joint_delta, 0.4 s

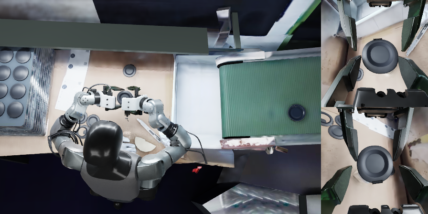R joints -56 -39 24 -32 -2 47 65, 284 5 177, 29 73 -62, 89 4 46, 81. L joints -44 47 -13 -32 -6 40 -65, 283 33 174, 30 -78 -55, -89 -3 -45, 63. Camera -65 -182 1399, 26 4 -96, 14 -99 0

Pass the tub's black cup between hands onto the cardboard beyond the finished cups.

R542452431492531453536501 L608543623503460445468493
